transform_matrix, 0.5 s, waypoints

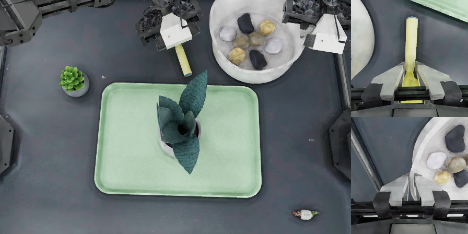R 260 -316 73, -1 -1 -100, 16 99 -1, 5. L 265 -10 36, -19 -25 -95, -35 92 -17, 17. Camera -152 1 791, 28 -1 -96, -1 -100 1
right matrix: -0.987 0.158 -0.009 0.260 0.158 0.987 -0.005 -0.316 0.008 -0.007 -1.000 0.073; gripper: 0.005
left matrix: -0.917 -0.350 -0.191 0.265 -0.301 0.921 -0.247 -0.010 0.263 -0.169 -0.950 0.036; gripper: 0.017

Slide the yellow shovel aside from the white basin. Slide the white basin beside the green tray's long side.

right matrix: -0.990 0.143 0.006 0.273 0.143 0.990 0.003 -0.232 -0.006 0.004 -1.000 0.077; gripper: 0.000
left matrix: -0.918 -0.356 -0.172 0.274 -0.305 0.915 -0.265 0.076 0.252 -0.191 -0.949 0.050; gripper: 0.002
